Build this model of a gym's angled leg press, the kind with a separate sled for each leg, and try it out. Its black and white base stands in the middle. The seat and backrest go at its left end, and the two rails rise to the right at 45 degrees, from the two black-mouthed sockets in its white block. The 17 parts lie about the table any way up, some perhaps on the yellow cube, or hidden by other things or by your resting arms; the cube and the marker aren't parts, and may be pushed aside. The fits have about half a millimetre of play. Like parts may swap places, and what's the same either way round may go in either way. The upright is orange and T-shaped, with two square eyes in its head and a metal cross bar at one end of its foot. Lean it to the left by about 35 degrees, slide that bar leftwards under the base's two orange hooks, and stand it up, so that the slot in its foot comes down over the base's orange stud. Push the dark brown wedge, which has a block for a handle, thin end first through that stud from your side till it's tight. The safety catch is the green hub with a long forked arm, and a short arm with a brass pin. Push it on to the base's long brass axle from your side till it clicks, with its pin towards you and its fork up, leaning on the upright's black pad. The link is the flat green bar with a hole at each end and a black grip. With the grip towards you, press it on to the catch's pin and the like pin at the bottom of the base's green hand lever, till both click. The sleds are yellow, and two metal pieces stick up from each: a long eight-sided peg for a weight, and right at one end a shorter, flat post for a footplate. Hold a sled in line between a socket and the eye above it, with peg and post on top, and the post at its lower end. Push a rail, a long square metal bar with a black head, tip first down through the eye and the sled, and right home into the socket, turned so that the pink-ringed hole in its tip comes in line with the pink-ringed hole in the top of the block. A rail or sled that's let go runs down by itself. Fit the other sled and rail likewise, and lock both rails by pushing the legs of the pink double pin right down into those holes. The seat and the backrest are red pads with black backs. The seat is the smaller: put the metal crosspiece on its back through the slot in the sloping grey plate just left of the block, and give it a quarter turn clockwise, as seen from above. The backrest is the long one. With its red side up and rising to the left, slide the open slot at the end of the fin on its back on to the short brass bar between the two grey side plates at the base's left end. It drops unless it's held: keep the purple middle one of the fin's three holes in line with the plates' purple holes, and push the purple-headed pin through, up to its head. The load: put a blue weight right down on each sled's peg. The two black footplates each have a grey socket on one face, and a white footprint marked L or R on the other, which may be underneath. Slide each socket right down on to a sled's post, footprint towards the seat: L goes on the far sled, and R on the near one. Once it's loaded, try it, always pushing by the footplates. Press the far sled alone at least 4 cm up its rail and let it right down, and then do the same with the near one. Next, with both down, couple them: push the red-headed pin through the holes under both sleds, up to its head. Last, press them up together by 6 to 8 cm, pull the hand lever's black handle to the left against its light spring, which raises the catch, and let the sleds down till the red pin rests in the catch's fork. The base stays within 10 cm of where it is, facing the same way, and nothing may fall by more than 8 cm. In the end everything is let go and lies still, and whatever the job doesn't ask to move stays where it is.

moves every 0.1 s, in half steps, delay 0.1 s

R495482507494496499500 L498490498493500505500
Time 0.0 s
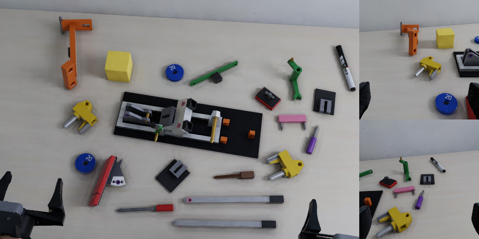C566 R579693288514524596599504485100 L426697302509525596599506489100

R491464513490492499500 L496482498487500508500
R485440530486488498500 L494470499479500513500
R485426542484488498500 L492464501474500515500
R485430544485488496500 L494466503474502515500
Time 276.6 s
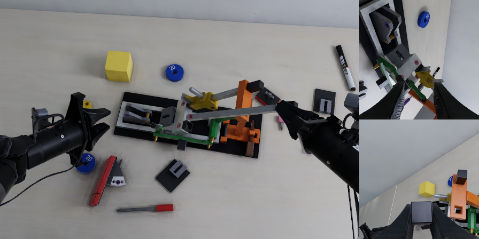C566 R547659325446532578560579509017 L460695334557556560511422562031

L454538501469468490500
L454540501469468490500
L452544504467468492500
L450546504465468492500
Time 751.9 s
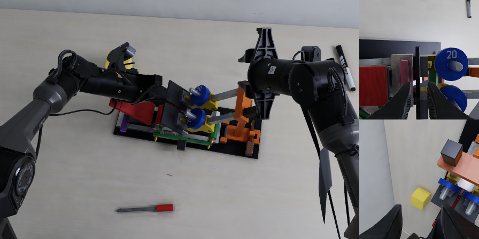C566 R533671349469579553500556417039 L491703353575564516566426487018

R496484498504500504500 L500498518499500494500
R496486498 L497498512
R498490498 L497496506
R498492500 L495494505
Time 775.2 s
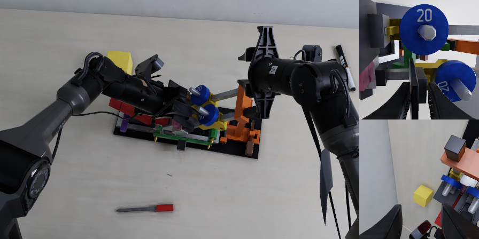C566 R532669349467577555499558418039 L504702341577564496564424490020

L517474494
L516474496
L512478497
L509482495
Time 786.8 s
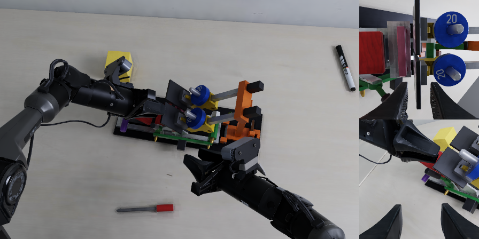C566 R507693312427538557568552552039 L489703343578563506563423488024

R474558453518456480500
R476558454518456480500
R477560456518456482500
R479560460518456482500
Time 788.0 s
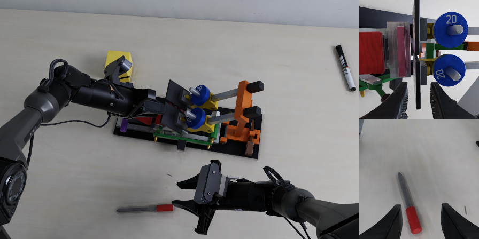C566 R499719298414550512522514596039 L489703343578563506563423488024

R499534488510474497500
R499530488508478497500
R499528490506478497500
R499522492504484500500
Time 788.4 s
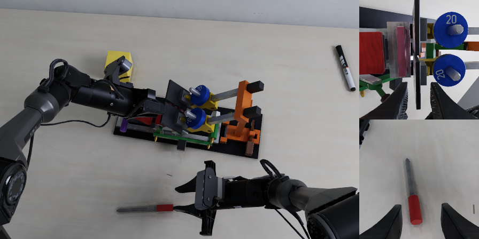C566 R499724297415552503508508599039 L489703343578563506563423488024

R499520492502486500500
R501520492502486500500
R501522492504486500500
R501516494502488500500
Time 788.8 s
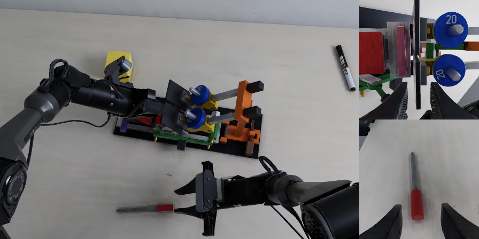C566 R499727296415552498501506600039 L489703343578563506563423488024

R499514492502490500500
R499514494500490500500
R499512494500492500500
R499510494
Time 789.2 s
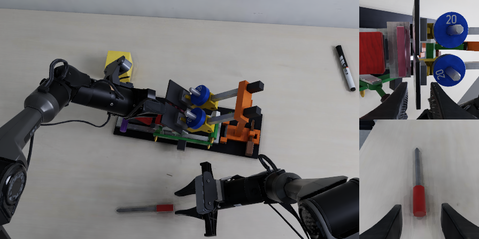C566 R499728295415553495497504600039 L489703343578563506563423488024

R500506496
R500506498
R500506498
R500506496
R498506496
R498506496
R498506496
R498506496
R498504496
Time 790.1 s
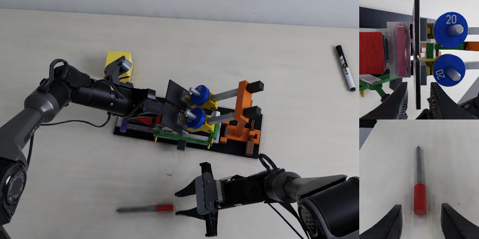C566 R499729295415553494495504600039 L489703343578563506563423488024

R500504496
hold
hold
R486510498
R476516499
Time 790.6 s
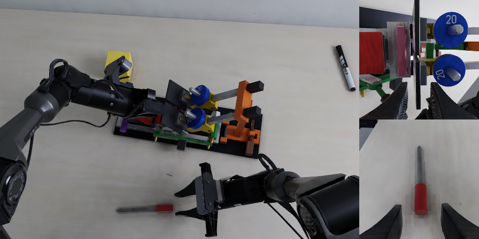C566 R499729295415553493495504600039 L489703343578563506563423488024

R476514499
R476514501
R478514501
R484512502
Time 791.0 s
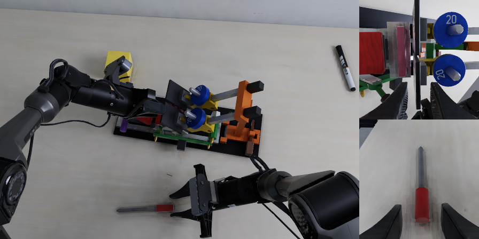C566 R496731294415552492494505600039 L489703343578563506563423488024

R484512502
R484512502
R484512502
R484514502
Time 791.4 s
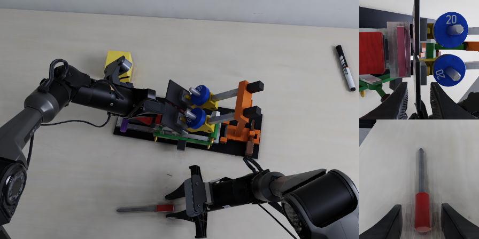C566 R493733294415552492494505600039 L489703343578563506563423488024

R484514502
R486514502
R490510503
R494506503
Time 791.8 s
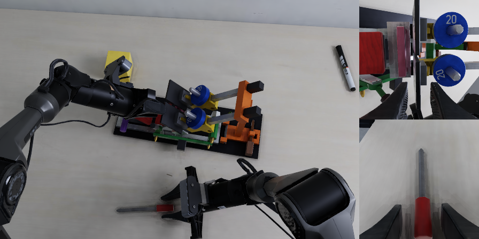C566 R491734294415552492494505600039 L489703343578563506563423488024

R498506502500504498461
R498506502500504498461
R500506502500502498476
R500506500500502498485
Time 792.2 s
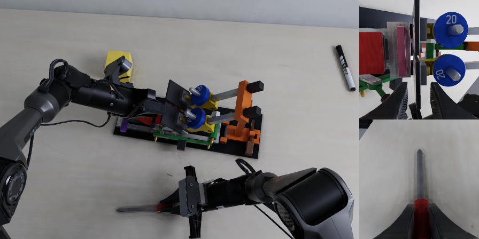C566 R490734294415552493495505600015 L489703343578563506563423488024

R500506500500502498485
R500506498500500498485
R502506498
R502506498
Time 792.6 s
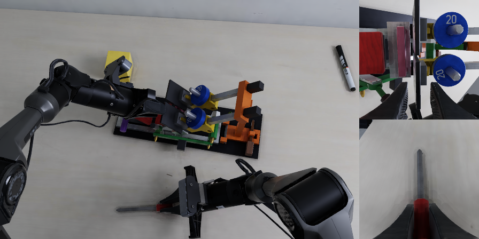C566 R490734295415552493495504600015 L489703343578563506563423488024

R500506498
R500506498
R500506498
R500506498
R500506498
R500506498
R502506500
R502504498
R500504500
R500504500
R502504500
R502504500
R502504500
R502504500
R502504498
R500504500
R502504500
R502504498
R502504500
R502504500
R500504500
R502504500
R502504498
R500482498
R500462498500500500490
R496452496498510502490
R489446495497522506490
R489452491493534507490
R493458493489544507490
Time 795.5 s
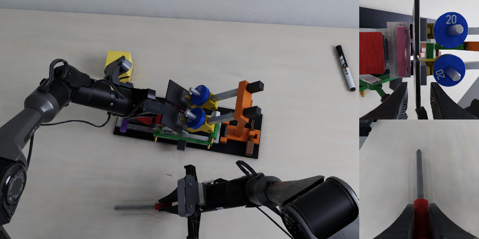C566 R489729294415552498500505600015 L489703343578563506563423488024

R504462496489548507490
R510464497489548507490
R516466502491548507490
R521466504491548507490
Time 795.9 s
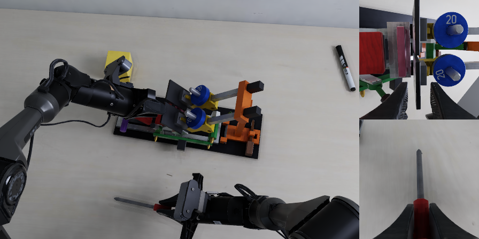C566 R490725292416551516525512596015 L489703343578563506563423488024

R523466509493548509490
R524466513493548509490
R524464517493548513490
R523460521494548515490
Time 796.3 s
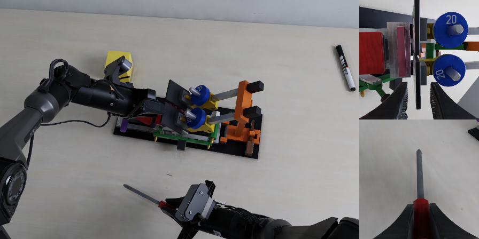C566 R493722293421551535549518585015 L489703343578563506563423488024

R523460523494546517490
R525462525494546517490
R529468523492546517490
R531472521492546517490
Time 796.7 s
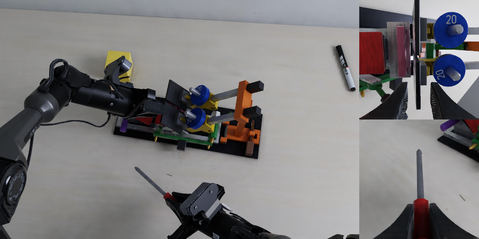C566 R496718297429548552568526569015 L489703343578563506563423488024

R535478520492546515490
R538482518492546515490
R540484517492546515490
R542486517492546515490
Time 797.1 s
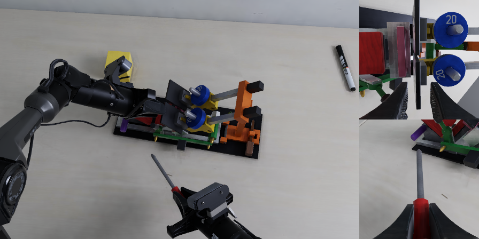C566 R501716299441547566581534548015 L489703343578563507563423488024

R539484520494546515490
R535480522498546516490
R529474525502546516490
R523472527504548518490
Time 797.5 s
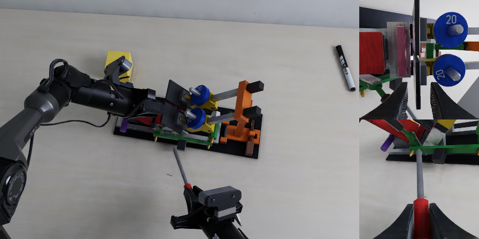C566 R507717301457548576588541524015 L489703343578563507563423488024

R516478520505532511490
R516482518505532509490
R514484516507532507490
R510484515507526505490
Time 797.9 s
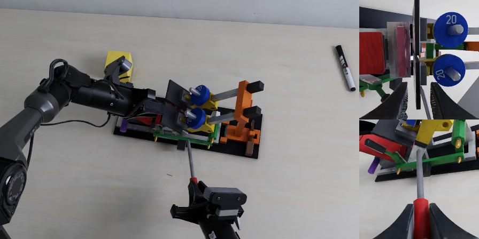C566 R510715304470546584588547506015 L489703343578563507563423488024

R516484512507526505490
R515486510506528503490
R515486506506528503490
R517488504504526504490
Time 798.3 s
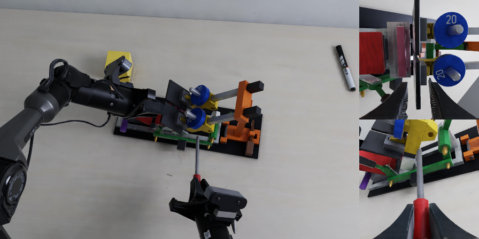C566 R511714305482544588587549493015 L489703343578563507563423488024

R514490502504520502490
R512490503504516500490
R508490503506508499490
R504490504506504499490
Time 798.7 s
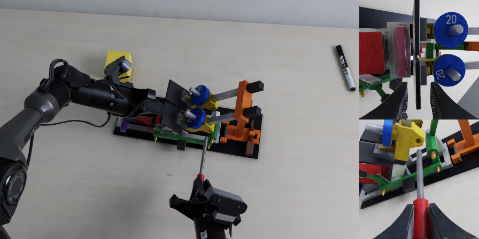C566 R513714305491544589585550484015 L489703343578563507563423488024

R502488504
R502488504
R502490504
R502488504
R502488504
R502488504
R502488504
R502488504
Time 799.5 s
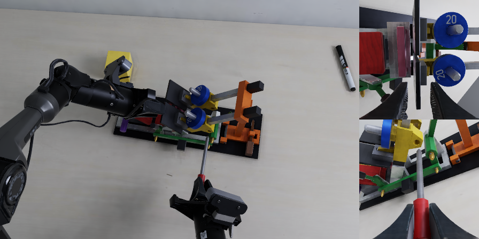C566 R514714305492544590585550484015 L489703343578563507563423488024

R500490502
R500494502
R500496500
hold
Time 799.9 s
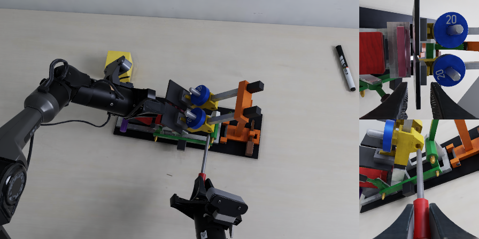C566 R514713305492542590585550484015 L489703343578563507563423488024

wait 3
R498498504
R499498506
R499498508
R497498508
R497498508
R497500506
R496500502
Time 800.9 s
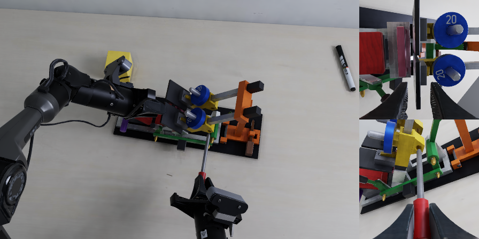C566 R514713306492542591585550484015 L489703343578563507563423488024

R496500502
R496500502
R496500502
R496500502
R496500502
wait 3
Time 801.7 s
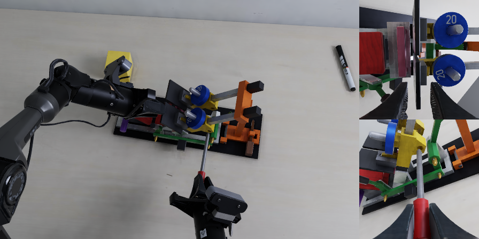C566 R514713306492541591585550485015 L489703343578563507563423488024

hold
hold
hold
hold
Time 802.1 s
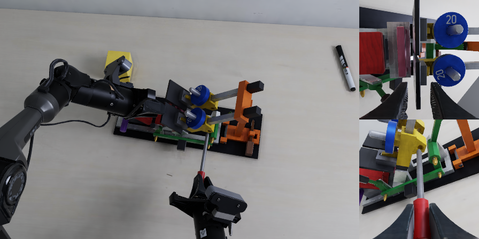C566 R513713306492542591585550485015 L489703343578563507563423488024

R502502502
R503502506
R503502506
R503502506
R503502506
R505502505
